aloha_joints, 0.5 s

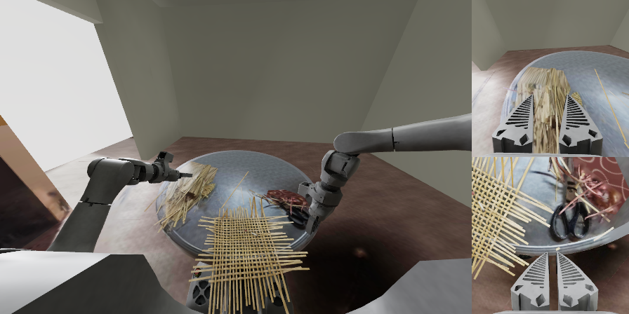R joints 30 -65 -135 -112 112 -64 -19, 138 -304 46, 0 0 -100, 56 -83 0, 19. L joints 77 29 -12 -119 -24 74 -15, 394 325 150, 79 -17 -59, -20 -98 0, 80. Base. Camera -243 25 592, 89 1 -46, 1 -100 1
[1.344, 0.513, -0.207, -2.085, -0.413, 1.289, -0.270, 0.66, 0.532, -1.129, -2.355, -1.958, 1.963, -1.119, -0.329, 0.16, 0.000, 0.000, 0.000]

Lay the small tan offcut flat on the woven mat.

[1.344, 0.513, -0.207, -2.085, -0.413, 1.289, -0.270, 0.67, 0.582, -1.142, -2.429, -1.948, 1.940, -1.106, -0.294, 0.16, 0.000, 0.000, 0.000]
